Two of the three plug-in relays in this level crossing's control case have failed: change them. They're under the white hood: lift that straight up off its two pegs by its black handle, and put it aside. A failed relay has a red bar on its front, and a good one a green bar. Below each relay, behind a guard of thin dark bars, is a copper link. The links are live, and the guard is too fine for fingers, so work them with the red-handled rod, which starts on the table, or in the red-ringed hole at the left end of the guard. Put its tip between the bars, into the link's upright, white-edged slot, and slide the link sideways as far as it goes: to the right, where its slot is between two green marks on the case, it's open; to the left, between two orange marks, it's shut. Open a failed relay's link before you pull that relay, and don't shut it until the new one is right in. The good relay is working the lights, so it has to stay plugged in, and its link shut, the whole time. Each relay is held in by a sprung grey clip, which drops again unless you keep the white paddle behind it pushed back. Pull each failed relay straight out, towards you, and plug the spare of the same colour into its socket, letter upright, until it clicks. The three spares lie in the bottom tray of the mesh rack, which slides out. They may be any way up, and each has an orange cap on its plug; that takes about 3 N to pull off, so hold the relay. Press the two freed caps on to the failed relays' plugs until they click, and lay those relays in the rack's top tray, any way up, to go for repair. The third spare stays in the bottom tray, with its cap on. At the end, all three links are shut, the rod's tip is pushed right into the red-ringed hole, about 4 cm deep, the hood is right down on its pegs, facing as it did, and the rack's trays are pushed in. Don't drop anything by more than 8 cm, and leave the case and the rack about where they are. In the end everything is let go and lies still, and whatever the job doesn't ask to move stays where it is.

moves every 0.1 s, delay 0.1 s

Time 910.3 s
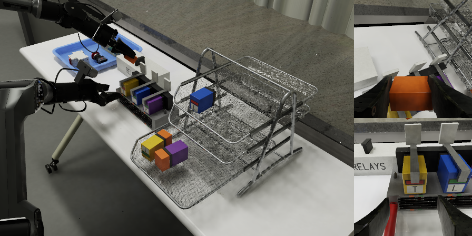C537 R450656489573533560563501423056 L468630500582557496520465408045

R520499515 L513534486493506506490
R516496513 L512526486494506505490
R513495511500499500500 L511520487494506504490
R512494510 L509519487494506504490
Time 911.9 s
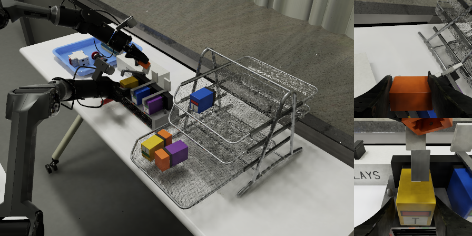C537 R460659497573533560564499423040 L477637504582557494519464409045

R500493504502499501485 L498522484495505506490
R500492504502499501485 L498522484494505506490
R500492504502499501485 L498522483494505506490
R500492504 L498522484495505505490
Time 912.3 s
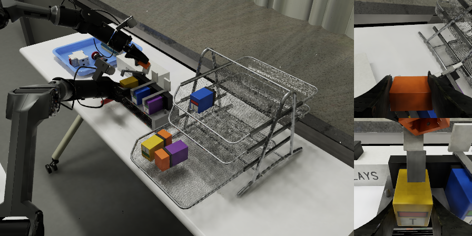C537 R460659497573533560563499423036 L477637504582558494519464409045

R500492504 L499522484495505505490
R500492504 L498522484495505505490
R500493504 L498522484494505505490
R500493503 L498522484494505506490
R500493503 L498522484494505506490
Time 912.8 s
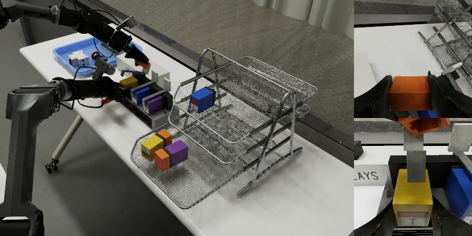C537 R460659497573533560563499423036 L477637504582558494518464408045

R500493503 L499522484494505505490
R500493503 L499522484494505505490
R500494503 L498522484495504505490
R500494503 L498522484494504505490
R500493503 L499522484494505505490
R500493503 L498522484495504505490
R500493503 L498522484495505505490
R500493503 L499522484495505505490
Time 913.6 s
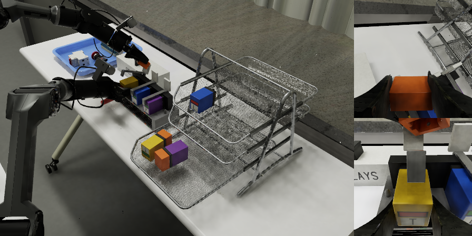C537 R460659497573533560563499423036 L477637504582558494518464409045

R500493503 L498522484494504506490
R500494503 L498522484494504506490
R500494503 L499522484494504505490
R500494503 L498522484495505505490
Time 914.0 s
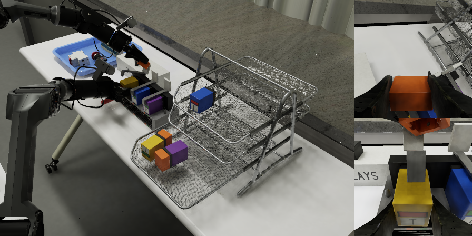C537 R460659497573533560563499423036 L477637504582558494519464409045

R500493503 L498522484495505505490
R500494503 L499522484495505505490
R500494503 L498522484495504505490
R500494503 L498522484495504505490
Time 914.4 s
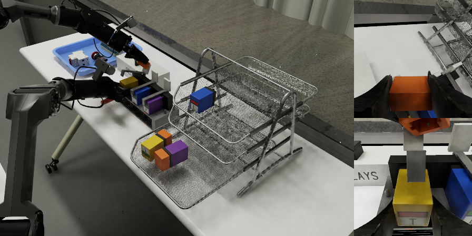C537 R460659497573533560563499423036 L477637504582558494518464408045

R500494503 L498522484495504505490
R500494503 L498522485495504505490
R500493503 L498522485494504506490
R500494503 L498519487495504505490
R500494503 L499518487495504505490
R500494503 L499517487496504504490
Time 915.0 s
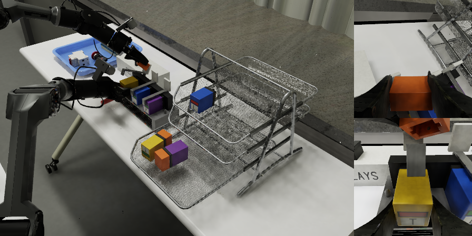C537 R460659497573533560563499423036 L476638504581558493518463409045

R500494503 L492513483496503504490
R500494503 L486510479496503504490
R500494503 L485507478497503503490
R500494503 L494505486498503502490
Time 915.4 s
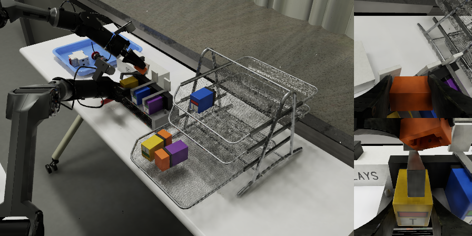C537 R460659497573533560563499423036 L473640501579561491519462410045

R500494503 L502506493498503501490
R500494503 L506505496498502501490
R500494503 L506505495498502501490
R500494503 L506506495498502501490
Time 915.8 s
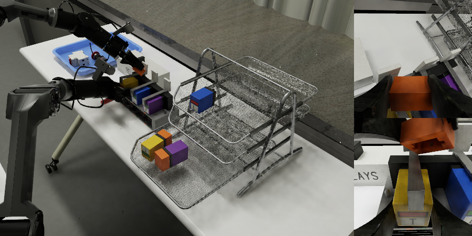C537 R460659497573533560563499423036 L473641500579561491519462409045

R500494503 L506507497498503501490
R500494503 L507508498498503502490
R500494503 L507509497497503502490
R500494503 L504509496497503502490
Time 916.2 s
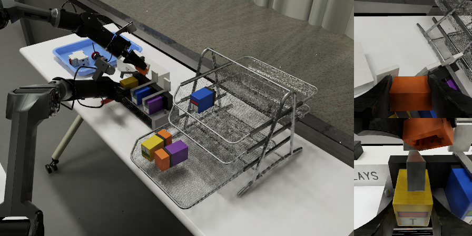C537 R460659497573533560563499423036 L475641501579560491518462409045

R500494503 L502508495497502502490
R500494503 L501508494498502502490
R500494503 L500508494497502502490
R500494503 L500508494498502502490
R500494503 L500508494498502502490
R500494503 L500508494498502502490
R500493503 L500509494498502502490
R500494503 L500508494498502502490
R500494503 L500508494498502502490
R500494503 L500508494498502502490
R500494503 L500508494498502502490
R500494503 L500508494498502502490
R500494503 L500507494498502502490
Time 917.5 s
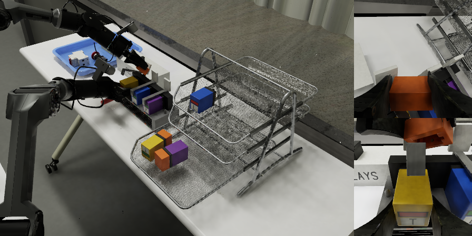C537 R460659497573533560563499423036 L476641502579560490518462409045

R500494503 L500507495498502502490
R500494503 L499506497
R500494503 L499506498
R500494503 L499506498
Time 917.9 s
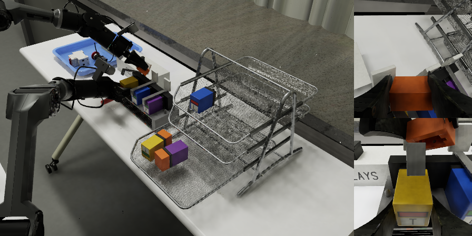C537 R460659497573533560563499423036 L476641501579560489517461409045

R500493503 L499505498
R500494503 L499505498
R500494503 L499505498
R500494503 L499505498
R500493503 L499505498
R500494503 L499505498
R500494503 L499505499
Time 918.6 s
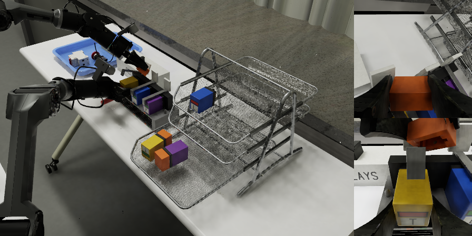C537 R460659497573533560563499423036 L476642500579561488516461410045

R500494503 L499504500
R500494503 L499504500
R495497501501498501490 L499504500
R489501500500498501490 L499504500
R481501491 L499504500
R474501483 L499504500
R466499474500500500490 L500503500
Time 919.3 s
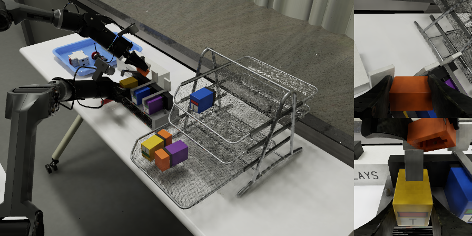C537 R459659496572534560564500423036 L476642500579561488516460410045

R463497469 L499503500
R471496470500503498490 L499503500
R476493469500504498490 L500503500
R477490467501504498490 L500503500
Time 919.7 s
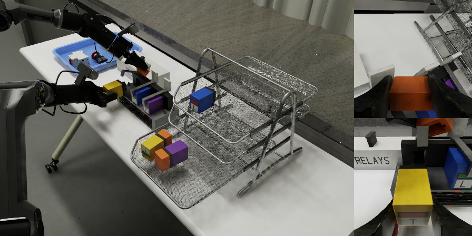C537 R447659489570535562566500425036 L476642500579561488516460410045

R476487463501504498490 L499503500
R484488470501504498490 L499503500
R490485467503502500490 L500503500
R494482462504501502490 L500503500
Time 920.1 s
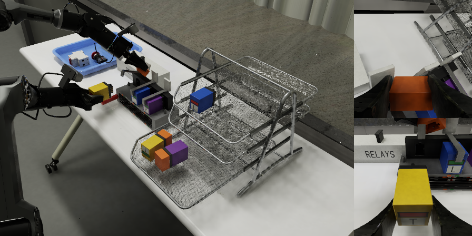C537 R437655481568536564568502426036 L476642500579561488516460410045

R499482463505501502490 L499503500
R498480463506498503490 L499503500
R495480462507496504490 L500503500
R495483462507496505490 L500503500
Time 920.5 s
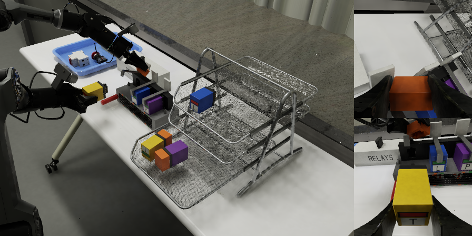C537 R436648470565536567569511428036 L476642500579561488516460410045

R496483462508496506490 L499503500
R496484461508496507490 L499503500
R496485461508496507490 L500503500
R496485461509496508490 L493498497500499500490
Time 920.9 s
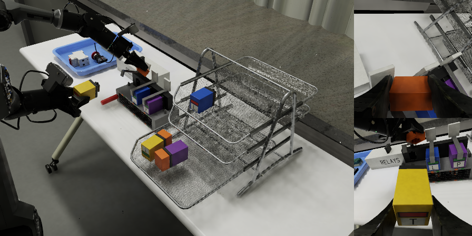C537 R433640458555535576572526435036 L476642500579561488516460410045

R496486461509496509490 L487493494501499499490
R498491467508497508490 L485492493
R498492467508496509490 L481480495502498498490
R497491465509496510490 L477467496503497497490
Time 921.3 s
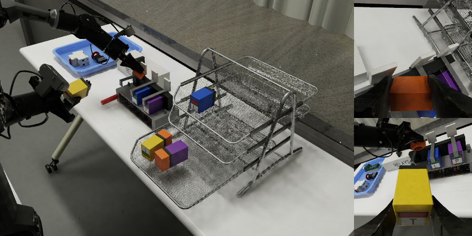C537 R430631447544532584571544445036 L472643498577562487517460410045

R498496472506497507490 L480465497502498496490
R500498479506498506490 L480460494499498497490
R502500483505498506490 L478457492497498498490
R503500483505498506490 L475457489494498499490
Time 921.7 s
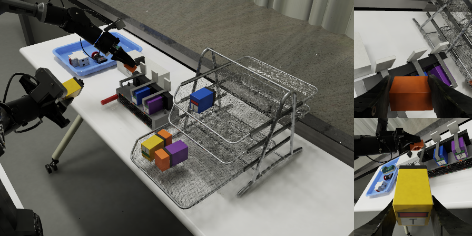C537 R428625438534528590567559456036 L466635497578562490519461410045

R510504498503500503490 L477465483488497500490
R518508513 L481475479483496502490
R516512515498503498490 L484483477479495504490
R511513511497503497490 L486486476477494505490
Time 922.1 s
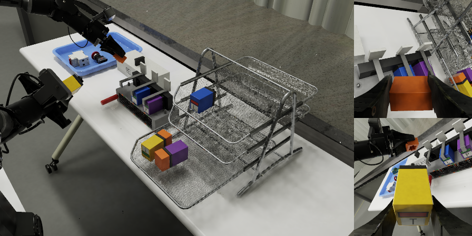C537 R429622436529524593565567463036 L459626492577562485524450417045

R507513507497503497490 L486486475477494505490
R507513505497504497490 L486486474477494505490
R508512505498505497490 L486486474477494506490
R509512505498505497490 L487486473476494507490
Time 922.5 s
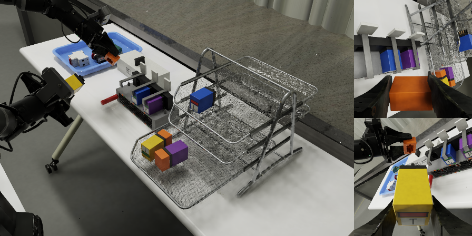C537 R430622437527525593565566463036 L454624486574563477536434434045

R509512505498505497490 L487486471476494507490
R509512504498505497490 L487486470476495508490
R509512504498505497490 L488490465477495508490
R509512504498505497490 L490494460478496508490
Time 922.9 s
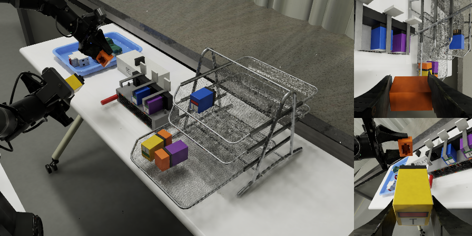C537 R429622438527524593565566464036 L450621479571564469547425454045

R509512504498505497490 L495500460485498505490
R509512504498506497490 L499503464490499502490
R509513504497506497490 L501503471495500500490
R509513504497505497490 L503502478496499499490
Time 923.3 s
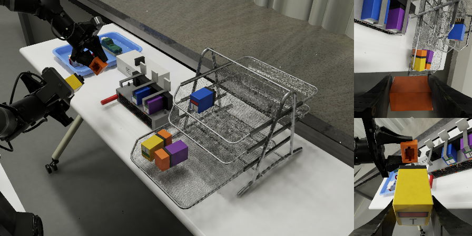C537 R429622438527524593566566464036 L448623468567564462554423466045

R509512504498506497490 L503499485497499498490
R509512504498505497490 L503498487497500498490
R509512504498505497490 L503498488497500498490
R509511504498505497490 L502498487
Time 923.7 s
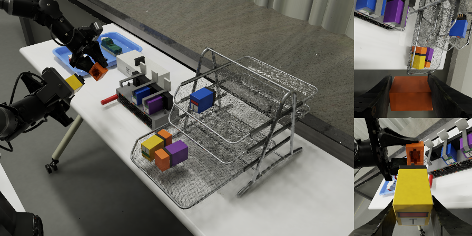C537 R429622438527525593565566464036 L448625464567563462554423467045

R509512504498505497490 L502499487
R509512504498506497490 L502499487
R509512504498506497490 L502499487
R509512504498505497490 L502497489
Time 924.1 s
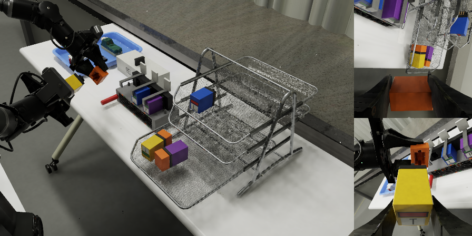C537 R429622438527525593566566464036 L449626461568563462554422468045

R509511504498506497490 L501496492
R509512504498506497490 L501495494
R509511504498505497490 L501495495
R509511504498506497490 L501495495
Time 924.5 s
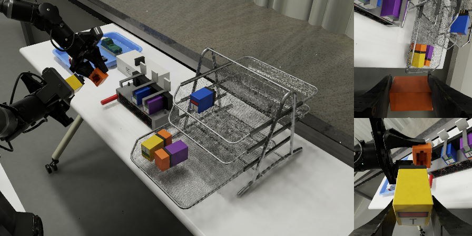C537 R429623438527525593565566463036 L449626460568563462554422468045

R509511504498505497490 L501495494
R509511504498505497490 L501495495
R509511504498505498490 L501495495
R509511504498505497490 L501495495
R509511504498505497490 L501495495
R509511504498505497490 L501495495
R509511504498505497490 L500496496
R509511504498505497490 L500497497
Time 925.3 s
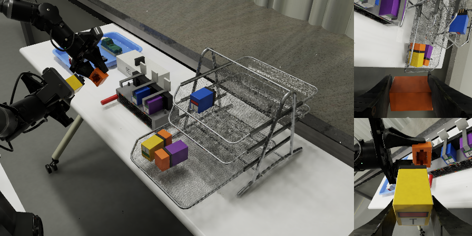C537 R429623438527525593565566463036 L449626460568562461554422469045

R509511504498505497490 L500498498
R509511504498505497490
R508508503499505497490
R507503501500505498490
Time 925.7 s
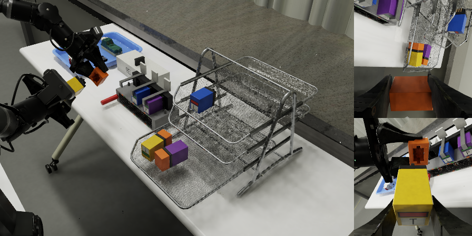C537 R430625438528526592566564461036 L449625459568562461553421469045

R505500500501503499490
R503500500
hold
hold
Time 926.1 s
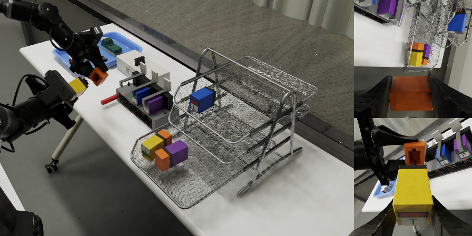C537 R431625439531526591565564460036 L449625459568562461553421469045

R504500501
R507500502499500498490
R509500502499499497490
R507500504
R504501506
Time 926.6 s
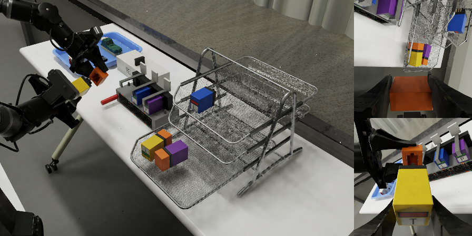C537 R434625439532525591567562459036 L449625459568562461553421469045

R503501507
R502501505
R501501503
hold
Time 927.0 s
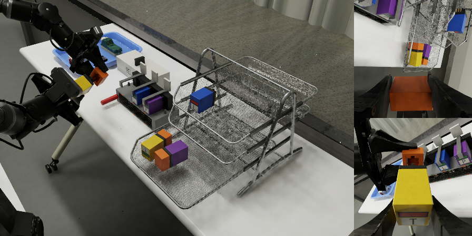C537 R435625441531525592568562460036 L449625459568562461553421469045

hold
hold
R501501503
R503501505
R504501507500500502490
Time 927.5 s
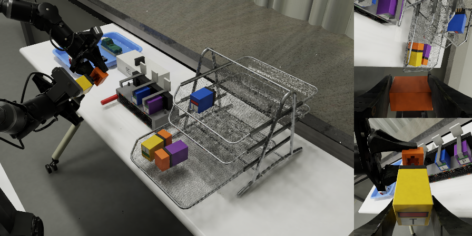C537 R435625441531526592568562460036 L449625459568562461553421469045

R504500507
R504500507
R503499506
R502499503
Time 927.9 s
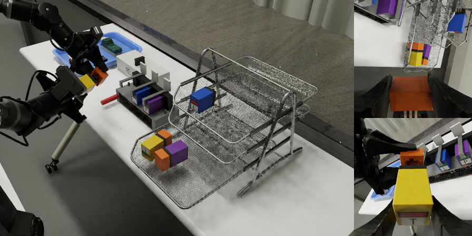C537 R436626444530527592567563460036 L449625459568562461553421469045

hold
hold
hold
R503499502
R504498505
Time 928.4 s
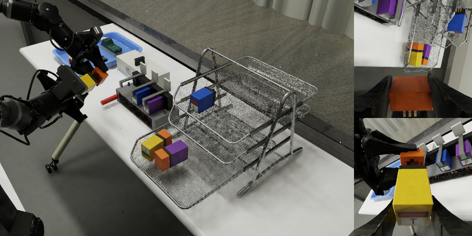C537 R437626444530527592567563460036 L449625459568562461553421469045

R503498505
R503499505
R503499505
R503500504
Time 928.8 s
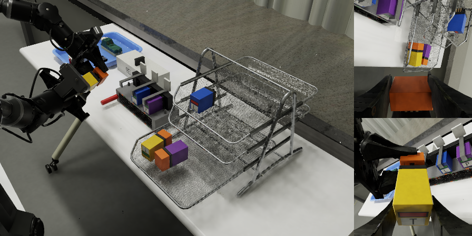C537 R438625446530526592567563460036 L449625459568562461553421469045

R501500502
hold
hold
hold
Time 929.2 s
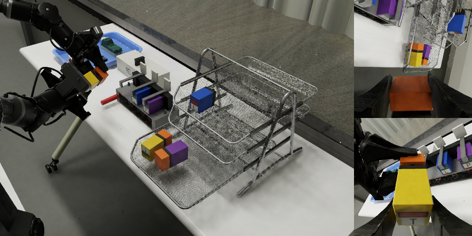C537 R438625447530526592567563460036 L449625459569562461553421469045

R502499502501501500490 L497501495499502501490
R504497503 L495502491499504502490
R506496504502501499490 L493503487498505503490
R507495505502502498490 L491503482497507504490
R507494505503502498490 L490504481497507504490
R509492506503503498490 L488504476495509505490
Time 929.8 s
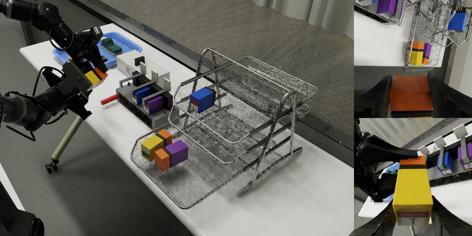C537 R439625448530526592567563460036 L449625459568562461553422468045

R509492504503503498490 L488504476495509505490
R509492503503503498490 L488503475495508505490
R509492502503503498490 L488504474495509505490
R509492502503503498490 L488504474495509505490
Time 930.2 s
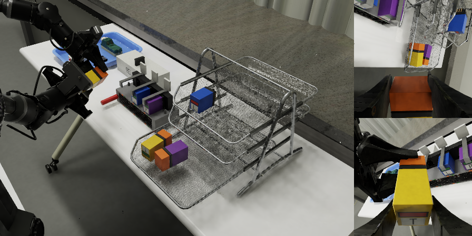C537 R439625449530526592567563460036 L449625460568562461553422467045

R507494501502502499490 L492502481496506504490
R505496500501501499490 L496501488498503502490
R504499500 L499501494498501501490
R502501499500500500490 L502500499499499500490
L501500498
L500501497
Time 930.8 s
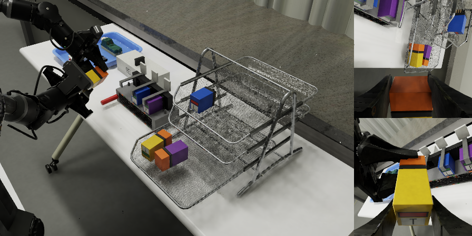C537 R439625449530526592568562461036 L449625460568562462553422467045

L500501497499500501525
L500501497499500501525
L500501497499499501517
hold
